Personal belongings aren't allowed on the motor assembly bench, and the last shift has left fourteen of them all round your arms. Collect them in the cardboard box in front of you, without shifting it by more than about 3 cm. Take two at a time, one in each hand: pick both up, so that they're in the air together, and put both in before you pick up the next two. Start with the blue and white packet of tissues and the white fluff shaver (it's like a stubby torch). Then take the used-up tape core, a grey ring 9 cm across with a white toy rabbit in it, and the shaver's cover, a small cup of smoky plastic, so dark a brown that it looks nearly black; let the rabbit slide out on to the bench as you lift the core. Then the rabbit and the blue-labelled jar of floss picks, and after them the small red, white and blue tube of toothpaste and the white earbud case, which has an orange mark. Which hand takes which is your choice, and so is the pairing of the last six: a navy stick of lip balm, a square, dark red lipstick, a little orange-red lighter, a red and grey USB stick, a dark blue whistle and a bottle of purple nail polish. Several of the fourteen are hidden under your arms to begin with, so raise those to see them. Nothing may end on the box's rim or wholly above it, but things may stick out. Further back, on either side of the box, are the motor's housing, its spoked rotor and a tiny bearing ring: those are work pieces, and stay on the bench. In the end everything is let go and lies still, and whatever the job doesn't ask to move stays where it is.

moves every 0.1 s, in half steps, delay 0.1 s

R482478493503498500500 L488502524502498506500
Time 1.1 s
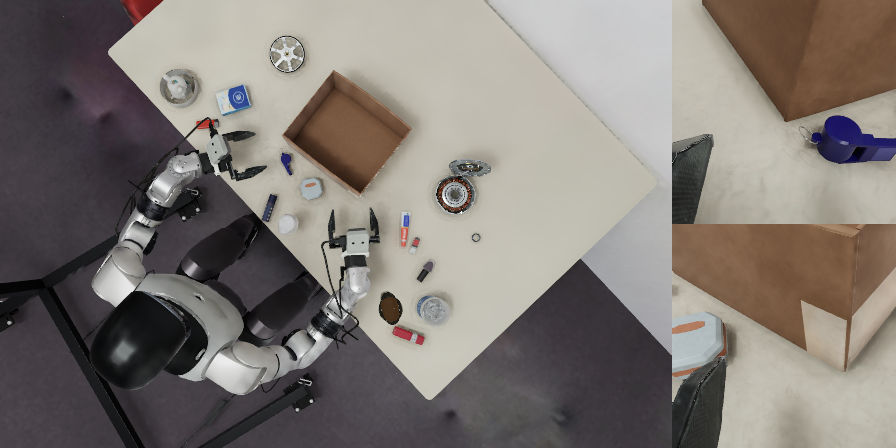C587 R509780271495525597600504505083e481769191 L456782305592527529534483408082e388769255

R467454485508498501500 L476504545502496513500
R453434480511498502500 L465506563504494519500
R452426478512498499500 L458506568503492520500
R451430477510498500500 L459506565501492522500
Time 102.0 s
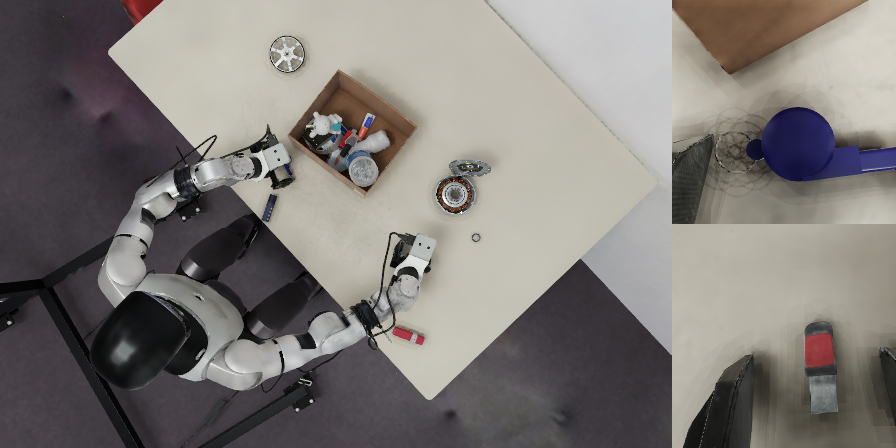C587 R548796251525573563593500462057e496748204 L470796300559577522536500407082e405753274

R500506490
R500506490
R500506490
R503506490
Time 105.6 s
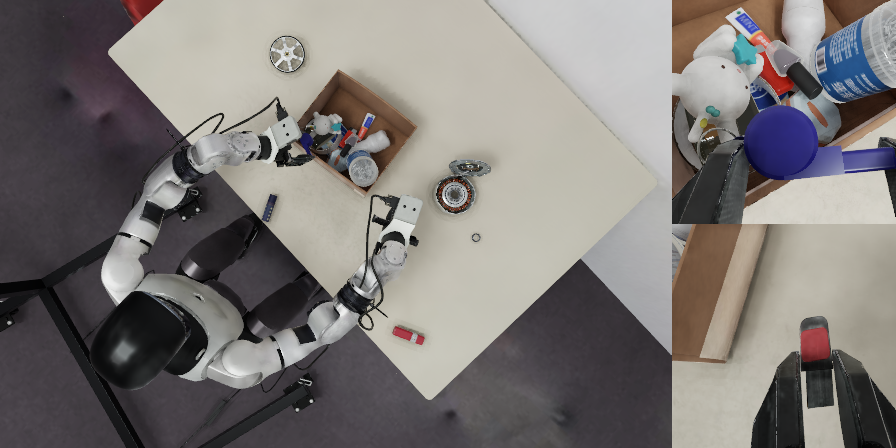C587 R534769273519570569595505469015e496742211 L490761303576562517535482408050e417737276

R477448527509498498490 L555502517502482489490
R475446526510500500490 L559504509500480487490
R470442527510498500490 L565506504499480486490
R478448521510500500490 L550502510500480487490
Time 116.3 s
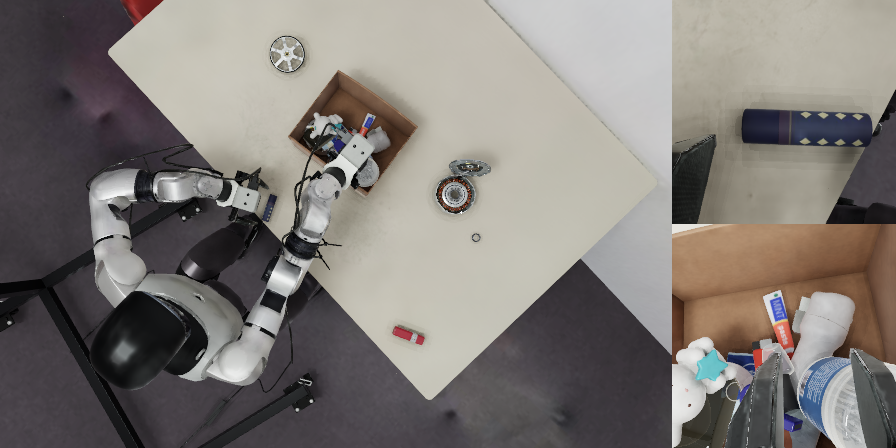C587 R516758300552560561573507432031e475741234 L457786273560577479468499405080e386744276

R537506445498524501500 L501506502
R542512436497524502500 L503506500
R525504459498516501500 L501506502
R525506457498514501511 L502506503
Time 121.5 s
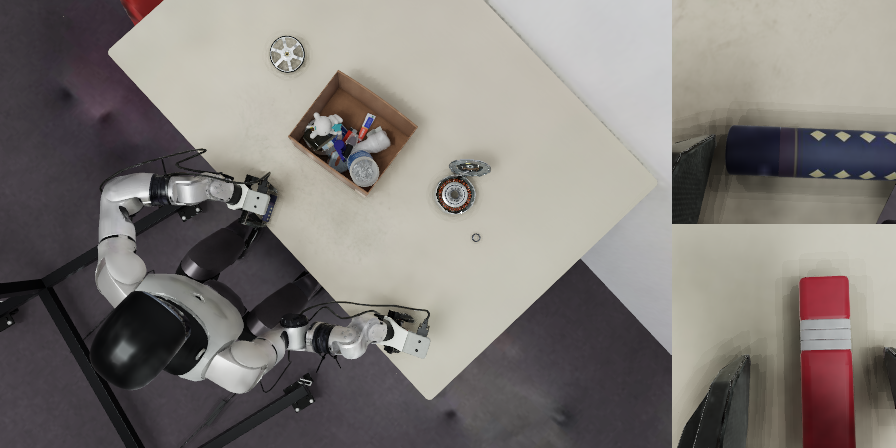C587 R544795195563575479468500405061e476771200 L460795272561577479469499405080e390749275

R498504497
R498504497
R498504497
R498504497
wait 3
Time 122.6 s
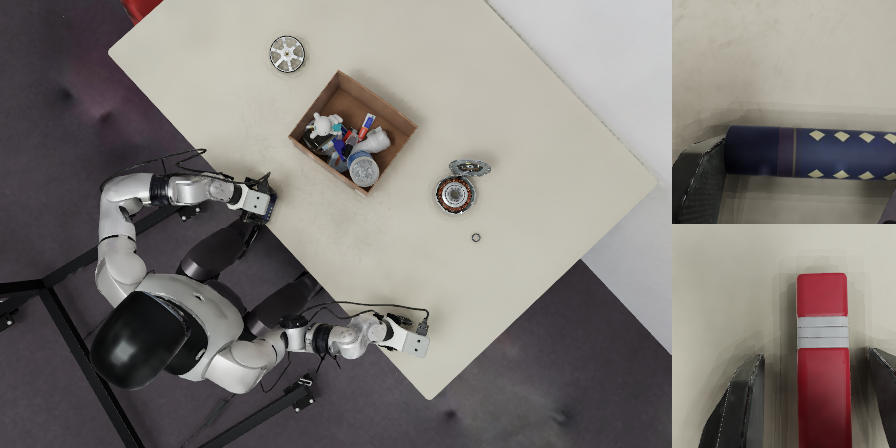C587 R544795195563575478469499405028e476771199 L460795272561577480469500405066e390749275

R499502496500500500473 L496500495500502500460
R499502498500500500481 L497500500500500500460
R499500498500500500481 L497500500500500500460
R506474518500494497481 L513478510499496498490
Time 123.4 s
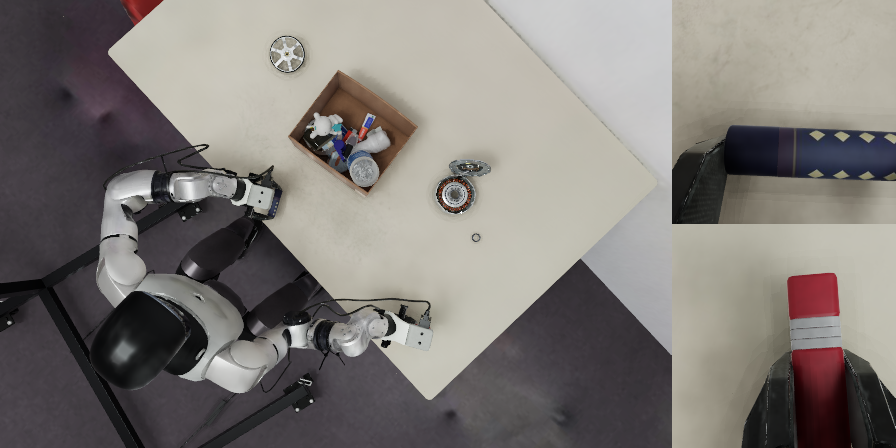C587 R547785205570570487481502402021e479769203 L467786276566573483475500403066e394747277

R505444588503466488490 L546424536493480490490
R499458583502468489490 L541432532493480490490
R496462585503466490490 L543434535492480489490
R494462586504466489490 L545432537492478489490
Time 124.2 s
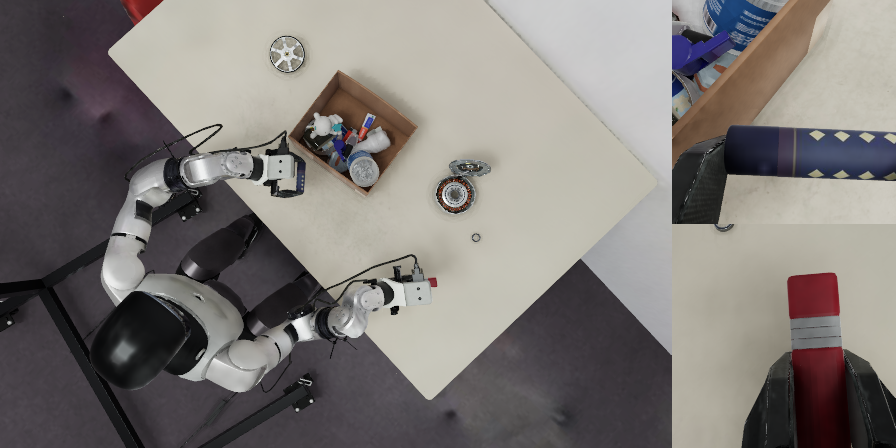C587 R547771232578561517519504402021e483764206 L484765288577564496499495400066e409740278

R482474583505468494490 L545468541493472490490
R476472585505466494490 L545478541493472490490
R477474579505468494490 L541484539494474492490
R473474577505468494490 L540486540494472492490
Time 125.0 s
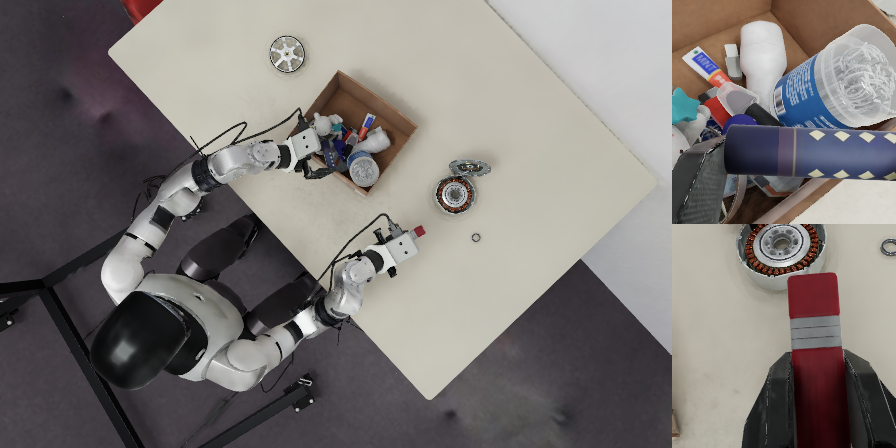C587 R539763257571553546553503415021e487760209 L498762300579559516531485406066e423737273

R463470575506468498490 L528498524496474495490
R462470570505468496490 L521498522493474498490
R461470566505470496490 L515500517493476500490
R464470559505472496490 L511500512493478500490
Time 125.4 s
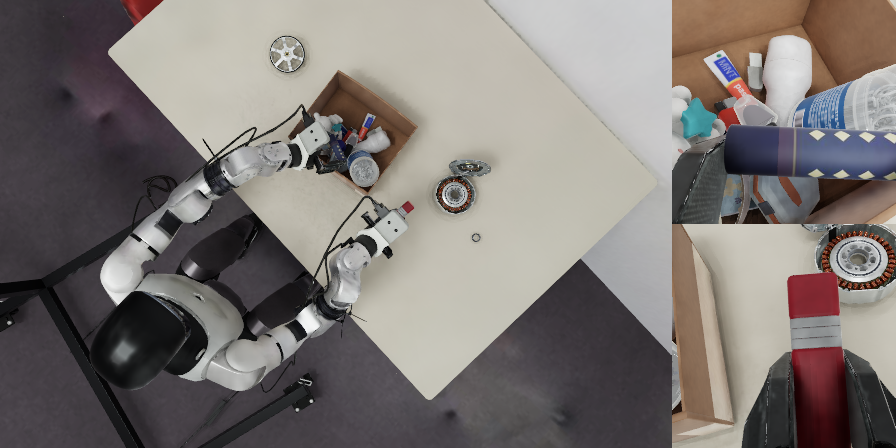C587 R532759269561551560569502428021e489756211 L502765303576560526545480413066e428736270

R474476542506480498490 L509498508497484500490
R479478533504486499490 L508502504499492498490
R483478530506488501490 L506506501
R483476527506488501490 L507506500
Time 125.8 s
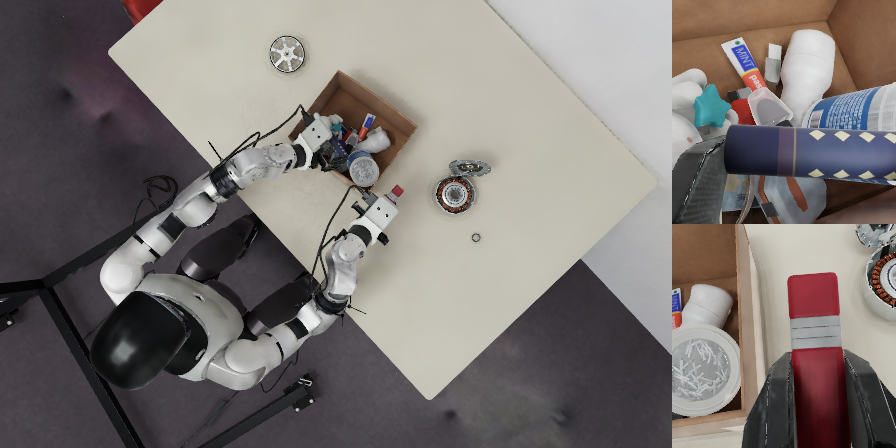C587 R528756275555550567577501436021e490754212 L502768305573562530553477418066e430735269

R483480525506488501490 L506506498
R488480521506492501490 L508504497
R490480520506492501490e509486498 L506504498
R490480517506494501490e509486498 L509500498
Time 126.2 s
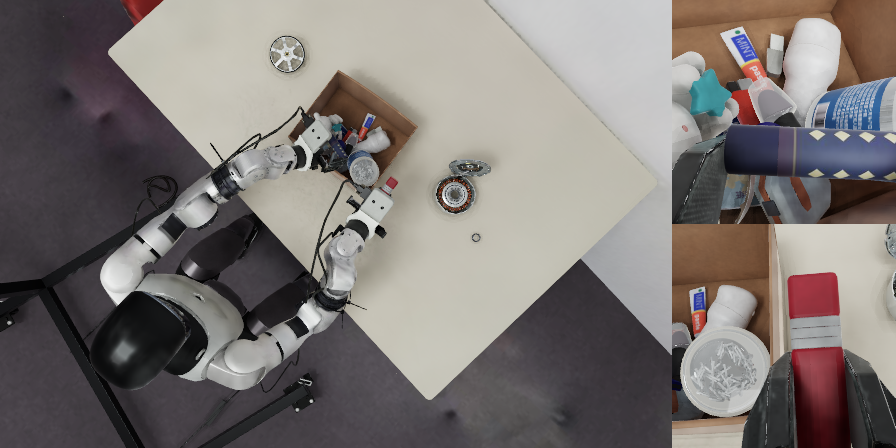C587 R526755278552550570580500440021e490752213 L502771304574561529552476418066e430737268

R489480518506492501490 L504502499
R487480520507492502490 L504504499
R494482512506496501490 L504496499
R496484508507498502490 L507488500
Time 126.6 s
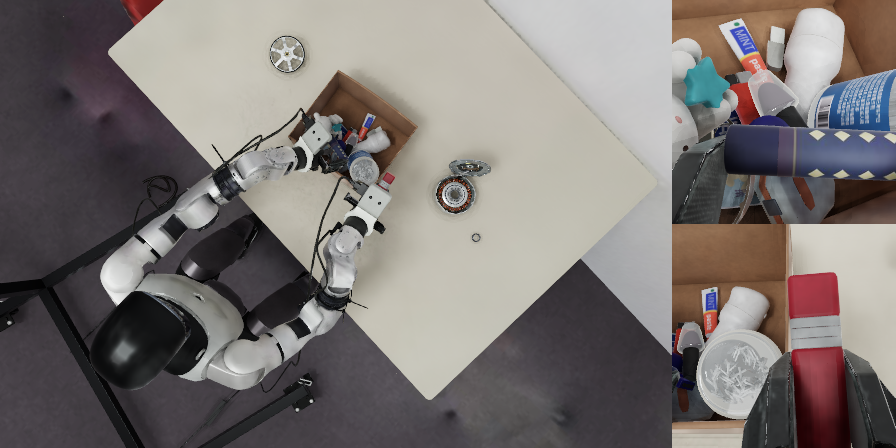C587 R524754280549550572583500444021e491751213 L502773304573561529552476418066e431737268

R499484506507500502490 L506488501
R499484506507500502490 L506488501
R499484506507500502490 L507488500
R499484506507500502490 L509484498506502498490
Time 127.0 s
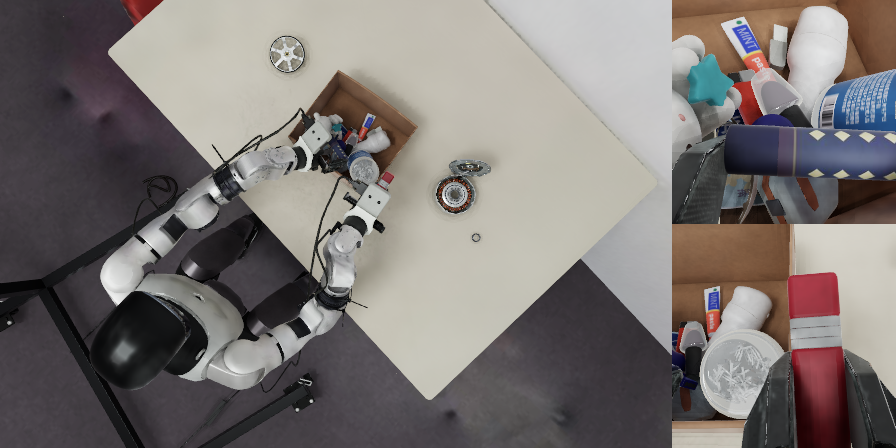C587 R524754280549550572583500444021e491750213 L502773304573561529553476418066e431737268

R501484504507500502490 L506484498
R501484504507500502490 L507482500506502498490
R500486503506500501490 L508482497
R501486502 L506486498
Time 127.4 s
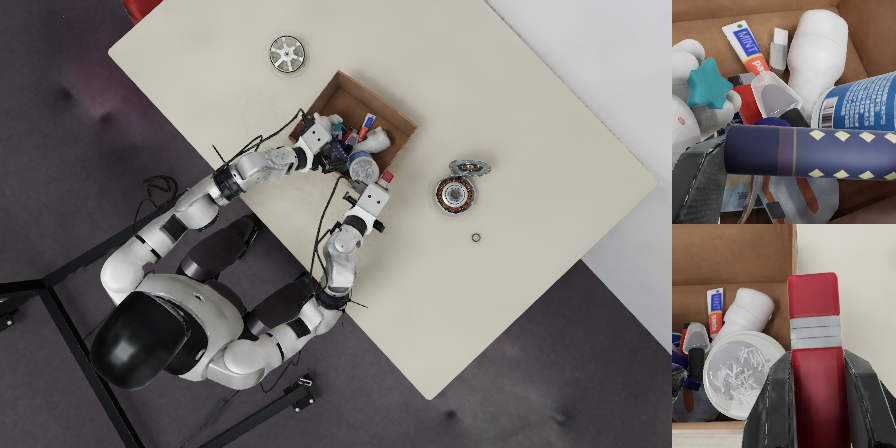C587 R524754281549549572583500444021e491750213 L502773305573561530553477418066e431738268

R501488502 L506486498
R501488502 L508484497
R501488502 L508484497
R501488502 L508486497
R501488502 L508486497
R501488502 L506486498
R501488502 L508484497
R501488502 L508484497
R501490502 L508484497
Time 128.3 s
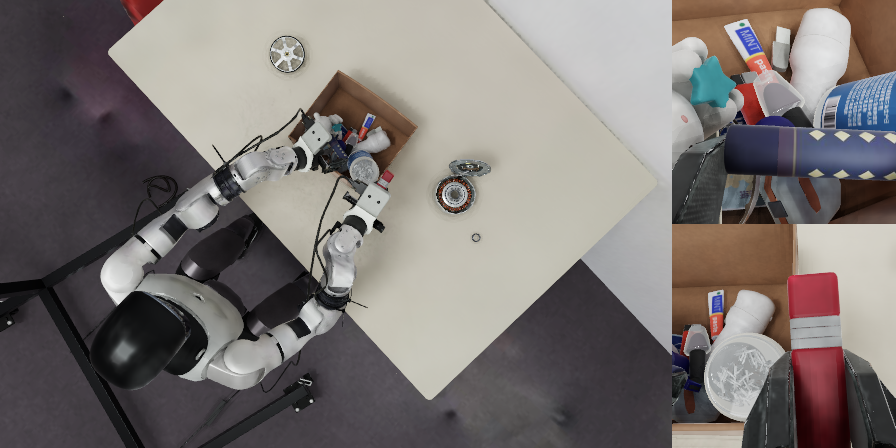C587 R524753281549548573583501444021e491750213 L502773305573561531553477419066e431738268

R501494502 L508484497
L508484497
L508484497
L508484497
L508484497
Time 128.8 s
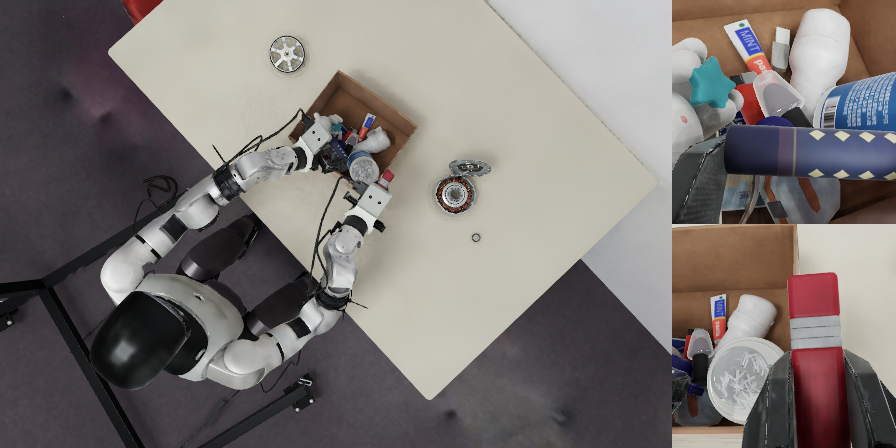C587 R524753281549548573583502444021e492750213 L502773305573561531553477418066e431738268

L506488498
L506488498
R500498500 L506488498503502500514
L506488498503502500511
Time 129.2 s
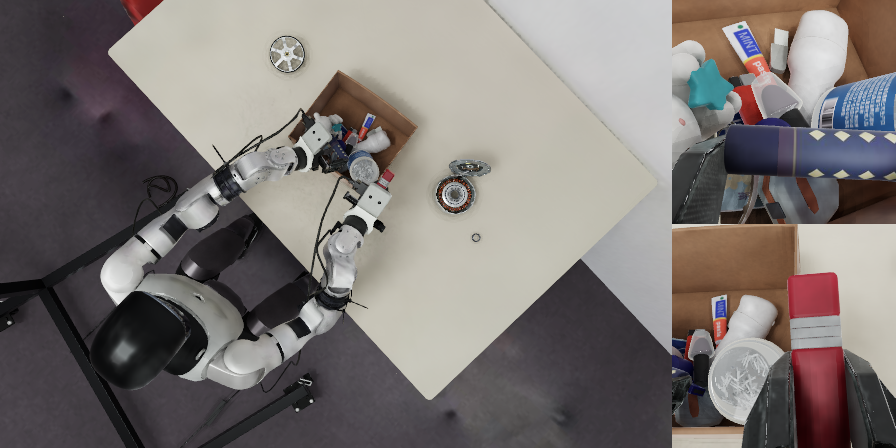C587 R524752281549548573583502444021e492750213 L502773305573561530553477418067e431738268

L504490499503502500509
L503492498
L504490499
L504490499
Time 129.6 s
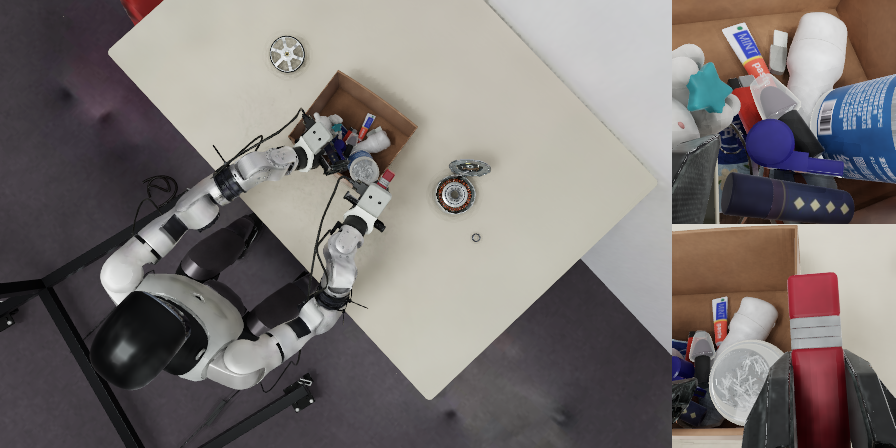C587 R524752281549547573583502444021e491750214 L502772304573561531553477418076e431737268

R494498519500500503490 L502466499
R490492537499498506490 L503438498
R480496557497496510490 L486436505507504492500
R475506563494496509490 L469454515512506489500
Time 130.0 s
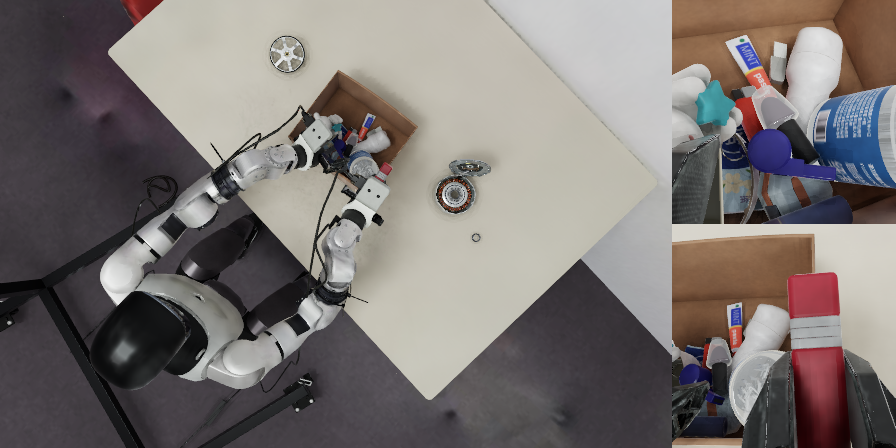C587 R522750287546548575584505446021e490747218 L501766305573561531553478418076e428737270

R466518565493496508490 L447460519517506485500
R464524562492496506490 L443454510518508487500
R473520545494498502490 L457458502514508489500
R474520539494498502490 L455462496513506490506
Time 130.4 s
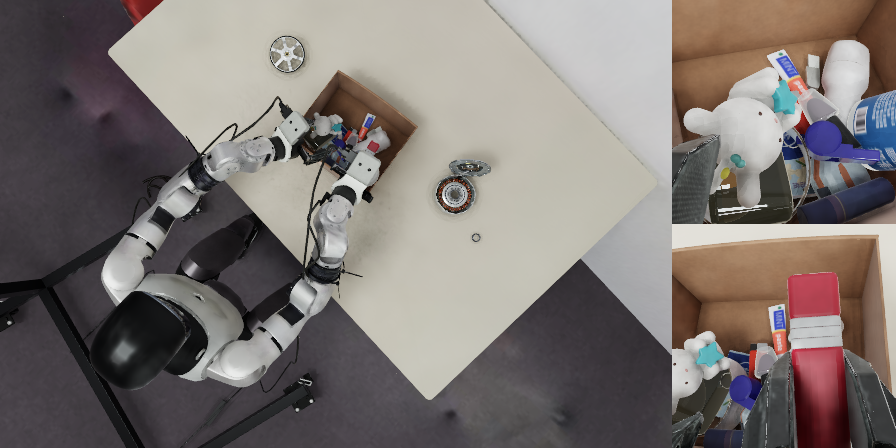C587 R515752298540553575585508448021e486742225 L490763310577554536552482416076e417744274

R471520539494498502490 L443472497511504492506
R466518542494496502490 L434474501513502490500
R473530537494498502490 L434472494514502492500
R478542531493498500490 L432474488514502492500
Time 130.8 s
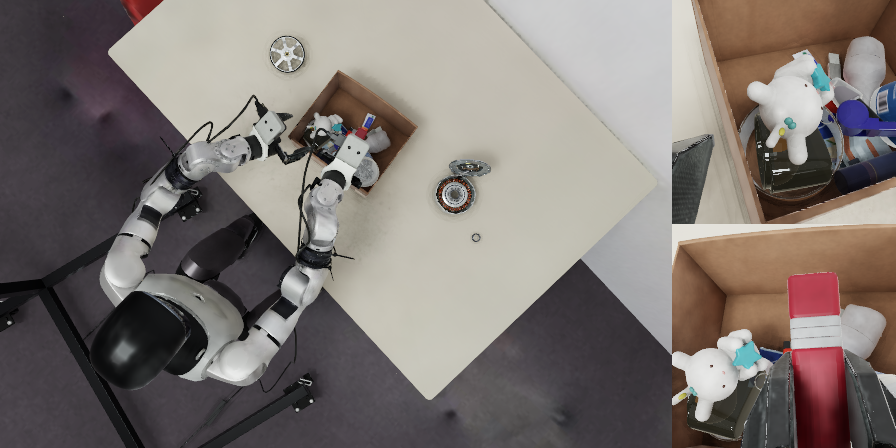C587 R509755305537556574586510450021e482739230 L479761311578549539551486415082e406749275

R479544528493498500490 L430476489514502492500
R493548518493498498490 L430476487514500492500
R503550508493498498490 L435478483512500493500
R510548503493498498490 L441478484511500494500
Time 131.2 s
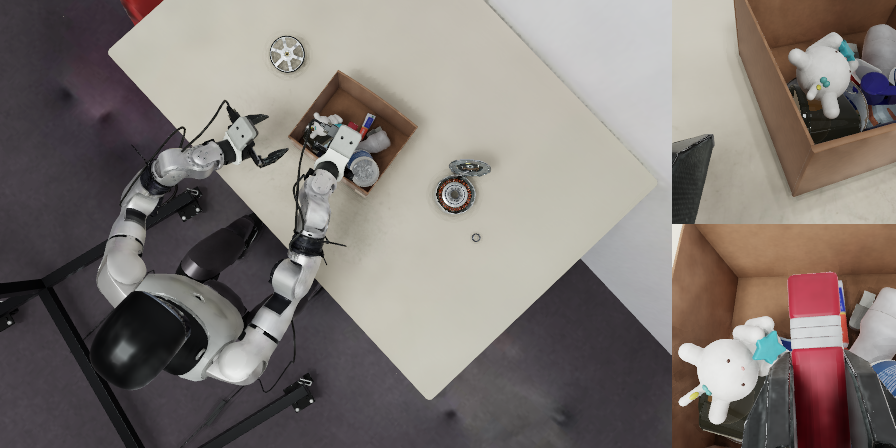C587 R506764308534560572586510450021e479737233 L465759309579544543552491415082e395753274

R506538501495498496490 L454480489509500496500
R506530501496498495490 L463482490508498497500
R504520502500498493490 L468486491506498498500
R503520500 L472490493506498498500
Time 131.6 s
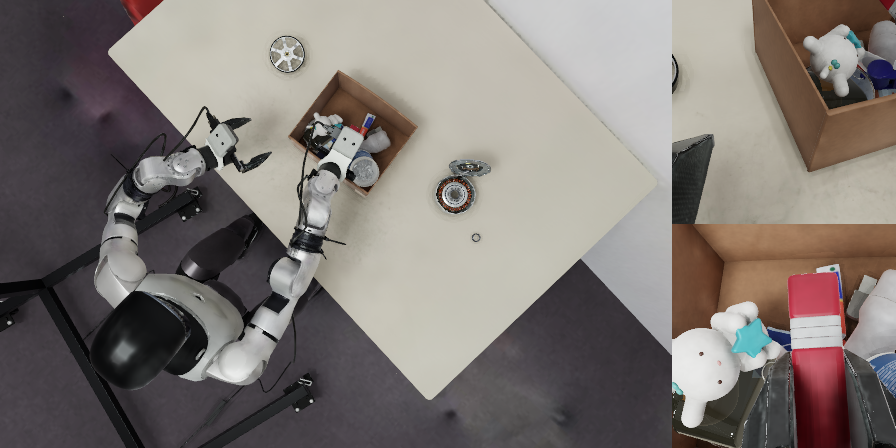C587 R507770308534562571586510451021e478738233 L458757308579541546552494415082e388754271

R501514502 L476492495
R501514502 L479494495504498499500
R503514500 L480492497
R502514499 L480494497
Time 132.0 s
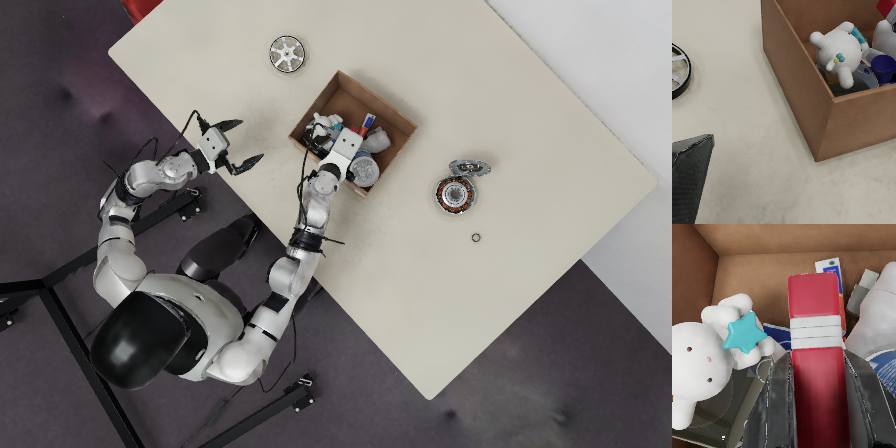C587 R507772308534561571586510451021e478739233 L455756307579540547553496415082e384755270

R502512499 L480494497504498499500
R501508502 L485498496
L492498499
L495496504
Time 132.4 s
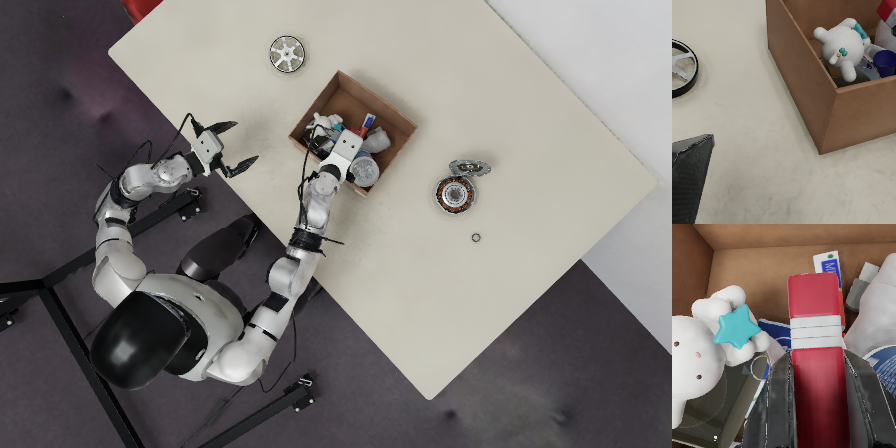C587 R507774308534562571586510450021e477739233 L453756306579539548553497415082e382755269

L495498504
R501496502 L497500502
L497500502
R498496501 L497500502
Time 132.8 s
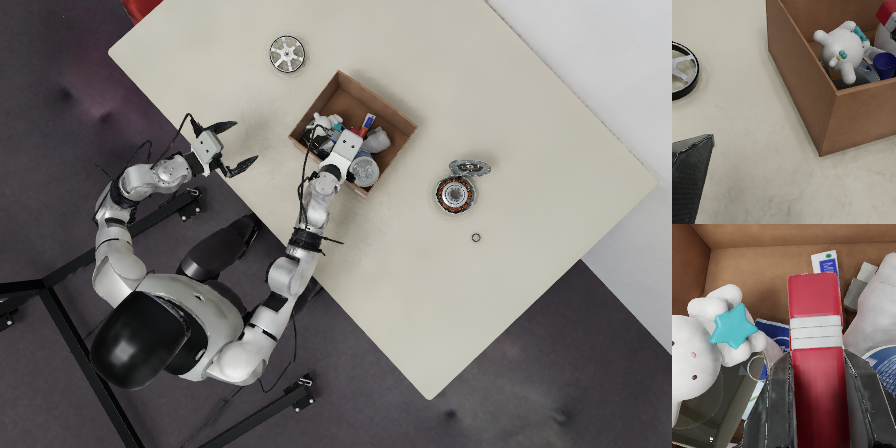C587 R507774308534561571587509451021e477739233 L453756306579539548553497415082e382755269

hold
hold
hold
R502504499
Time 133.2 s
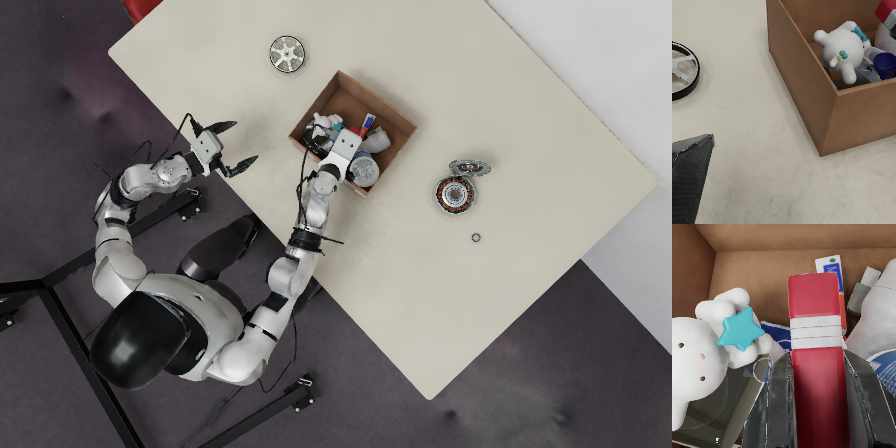C587 R507774308534561572587508451021e477739233 L453756306578539549554498416082e382755269

hold
hold
hold
R501496502
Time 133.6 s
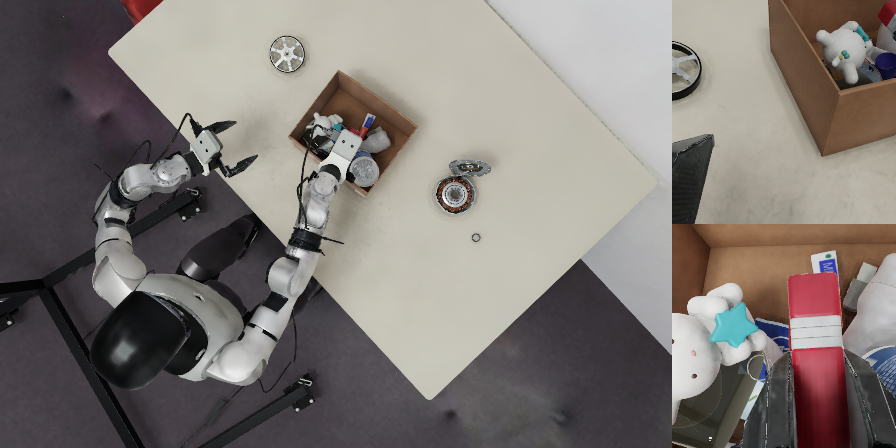C587 R507775308535561571587508451021e477739233 L452756306578539549554498416082e382755269

hold
hold
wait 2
R500498500500500500518
R500498500500500500518
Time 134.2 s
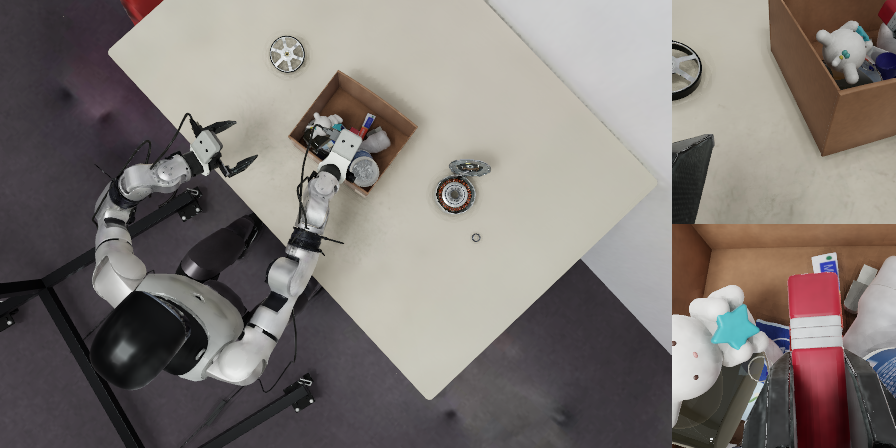C587 R507774308535561571587508451022e477739233 L452756306578539549554498416082e382755269

R500500500500500500515
hold
hold
hold
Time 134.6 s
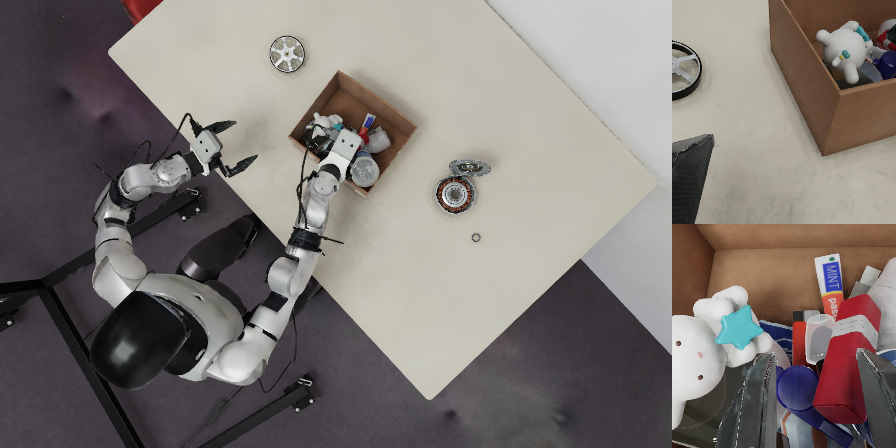C587 R507774308534561572587508452037e477739233 L452756306578539549554498416082e382755269

R502470499
R499438498500498503500
R496416491502486516505
R491416484504474529505
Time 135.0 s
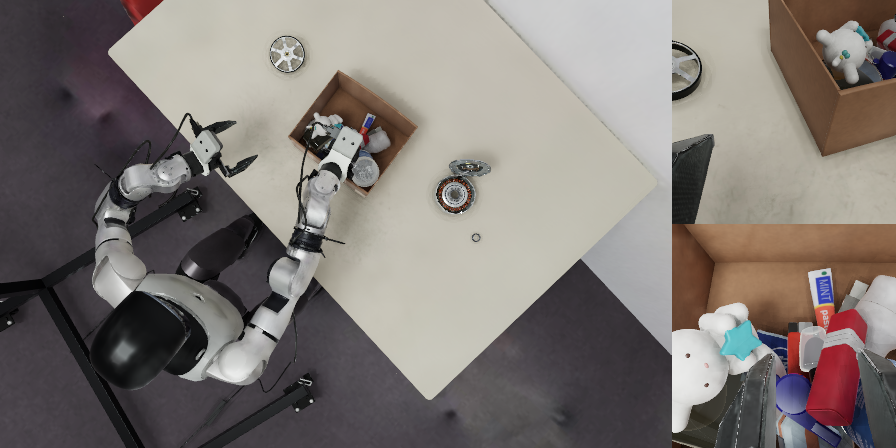C587 R508765308534561572588508453039e480736232 L452756306578539549554498416082e382755269

R500440460501472534522
R507464442497476537520
R509482441494480532511
R506492438494482532519
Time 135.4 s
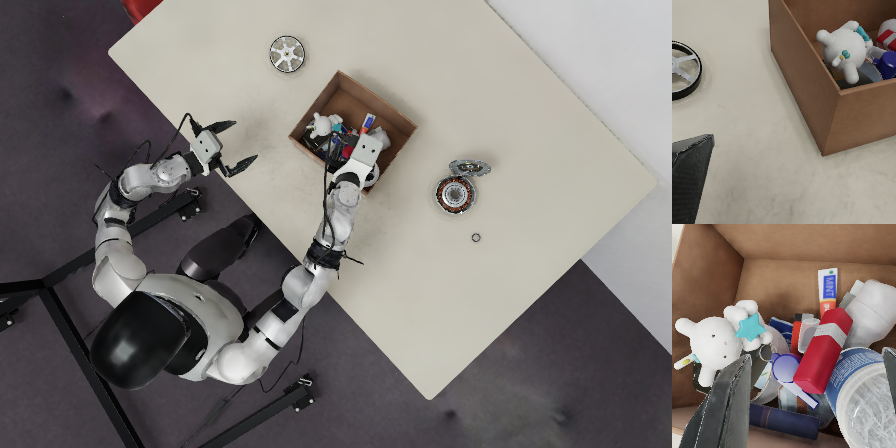C587 R512756300513565575590523464061e487730228 L452756306578539549554498416082e382755269

R509502431493484530518
R518506420493488530510
R504504448495490521500
R500504446495492521505
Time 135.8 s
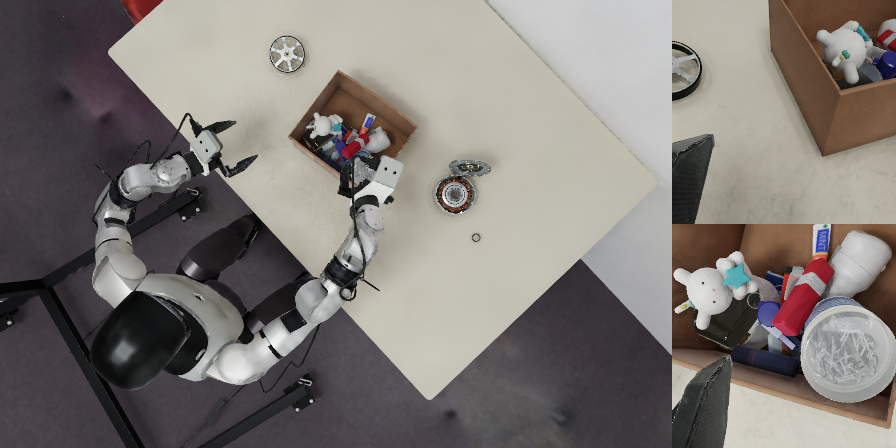C587 R516756287500569573588534468078e492727221 L452756306578539549554498416082e382755269

R498506440496490525505
R508504420494492529500
R500504446495492521500
R497506442494496522500
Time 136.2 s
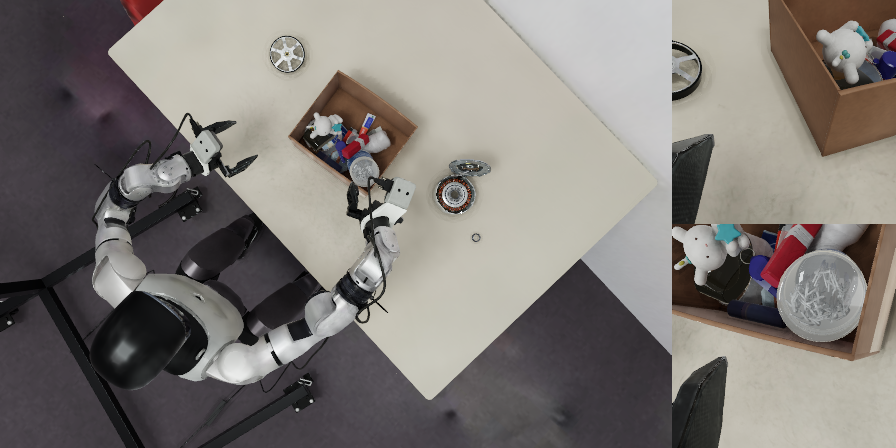C587 R518756277489570571585544471082e496727215 L452756306578539549554498416082e382755269

R498506437494496522500
R503504426493498525500
R496504441495496521500
R494504452496498518500
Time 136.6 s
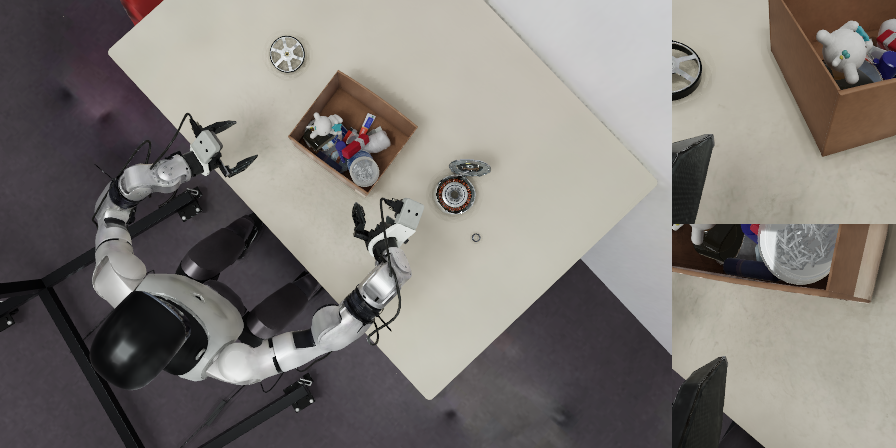C587 R519756266480571568580551470082e499726209 L452756306578539549554498416082e382755269

R493504460496500515500
R493502468498500514500
R493500473500500513500
R495500479500500513500
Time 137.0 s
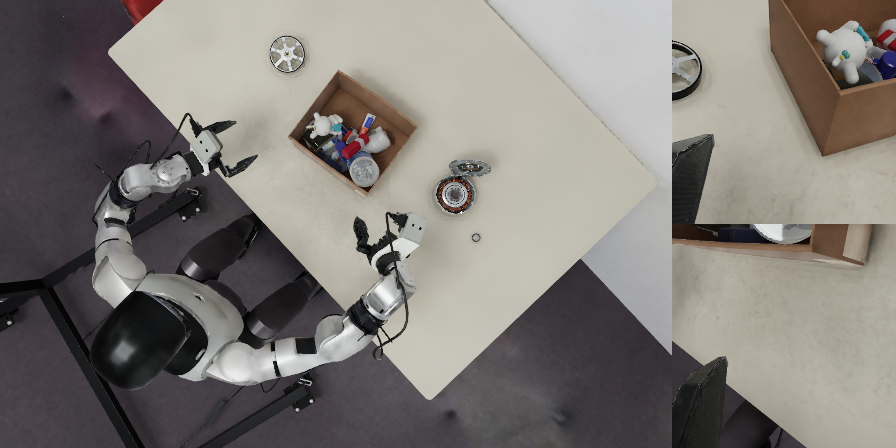C587 R519756260477572566578554469082e500726205 L452756306578539549554498416082e382755269

R494500482501500512500
R496500481500500510500
R499498481500502510500e503490480
R495500484500502510500e503488483
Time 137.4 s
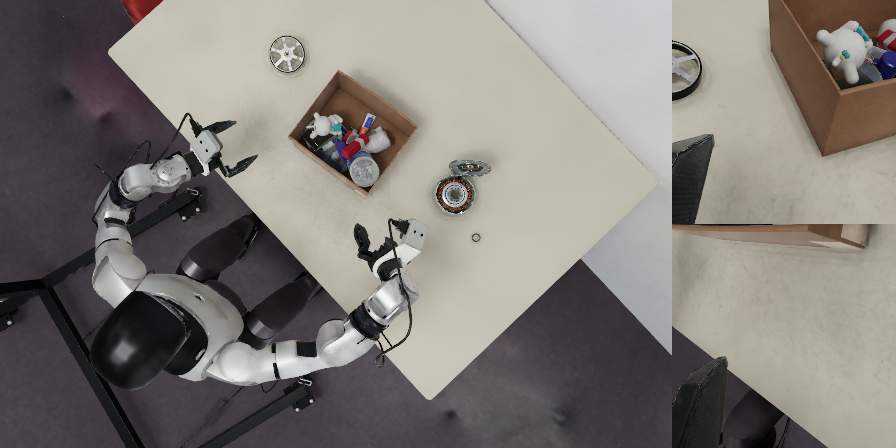C587 R519756256474572565576556468082e500725203 L452756306578539549554498416082e382755269

R496500491502502509500
R496502495503502508500
R497498500504500505500
R498496501504500505500
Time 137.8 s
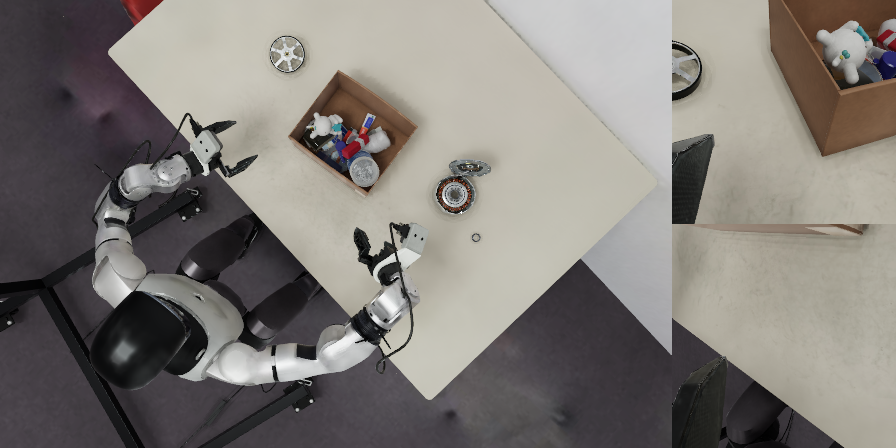C587 R518757255473572564575557468082e500724202 L452756306578539549554498416082e382755269

hold
hold
hold
hold
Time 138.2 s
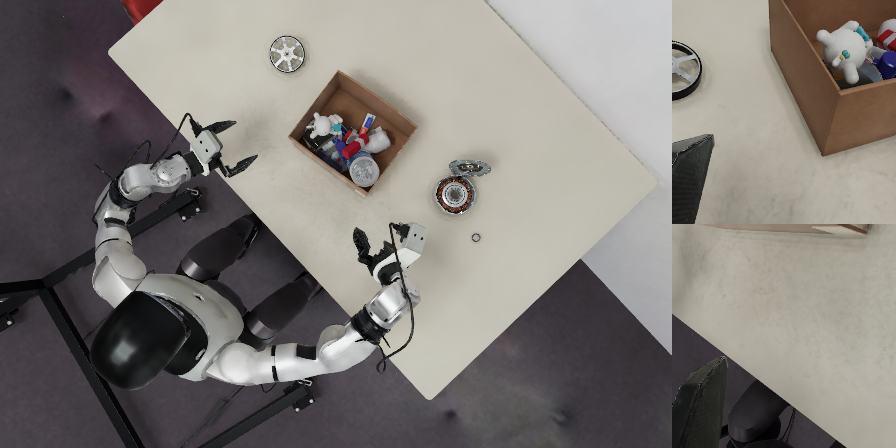C587 R518756255472571564575558468082e500724202 L452756306578539549554498416082e382755269

hold
hold
hold
hold
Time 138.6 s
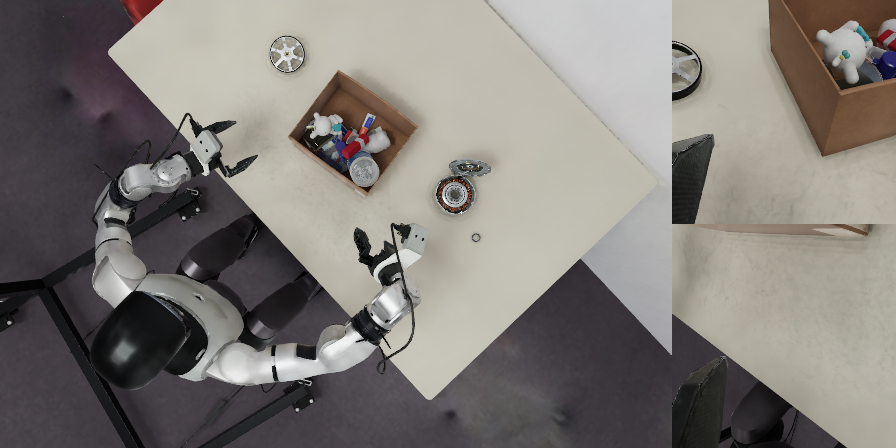C587 R518756255472570565574559468082e500724202 L452756306578539549554498416082e382755269

hold
hold
hold
hold
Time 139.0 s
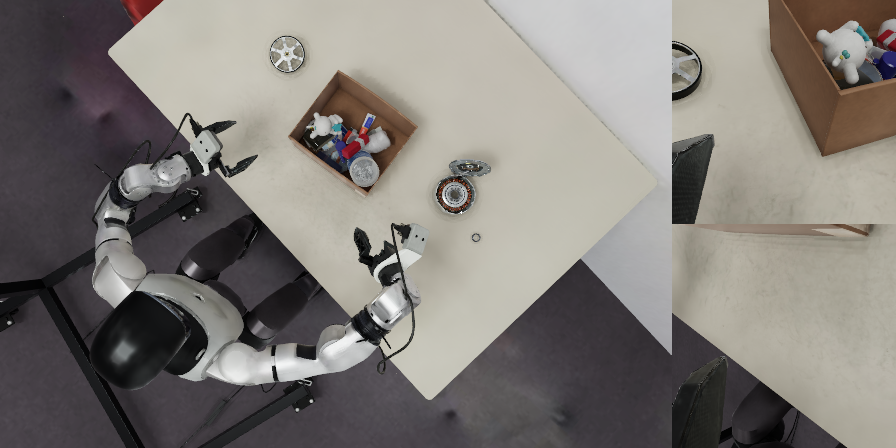C587 R518756255472570565574559468082e500724202 L452756306578539549554498416082e382755269

hold
hold
hold
hold
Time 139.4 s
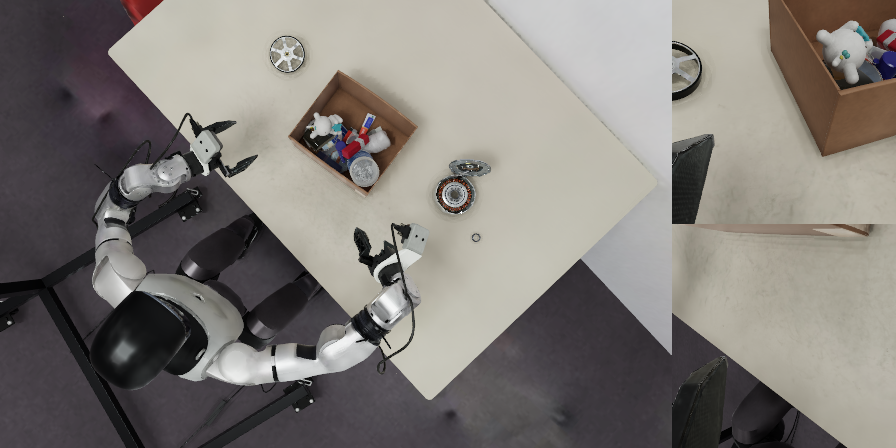C587 R518756255472570565574559468082e500724202 L452756306578539549554498416082e382755269

hold
hold
hold
hold
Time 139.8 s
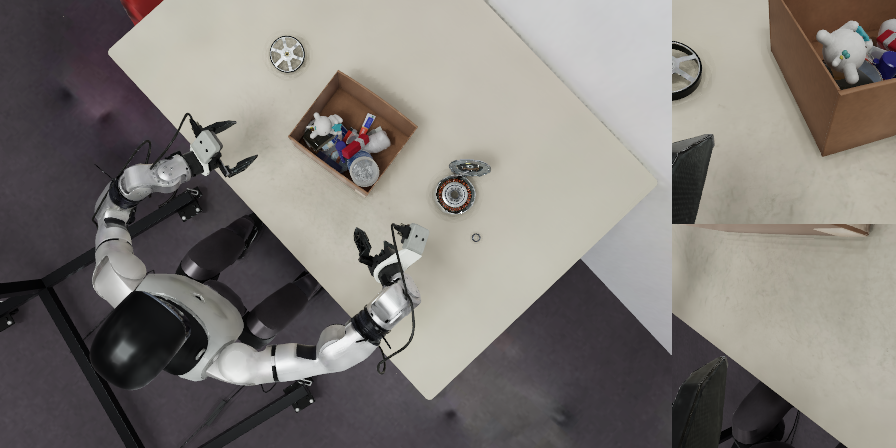C587 R518756255472570565574559468082e500724202 L452756306578539549554498416082e382755269

done
